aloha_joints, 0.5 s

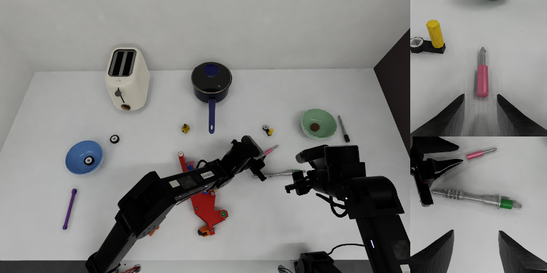R joints 4 60 65 -67 -4 -9, 245 -274 160, 41 10 -91, 24 -97 0, 42. L joints -52 132 86 16 4 4, 369 -196 25, 46 -73 -50, -84 -54 0, 26. Camera 56 -1 805, 44 1 -90, 0 -100 -1
[-0.915, 2.300, 1.508, 0.284, 0.067, 0.064, 0.30, 0.066, 1.056, 1.142, -1.173, -0.064, -0.159, 0.47]

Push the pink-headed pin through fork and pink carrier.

[-0.915, 2.375, 1.608, 0.253, 0.067, 0.064, 0.30, 0.066, 1.056, 1.142, -1.173, -0.064, -0.159, 0.48]
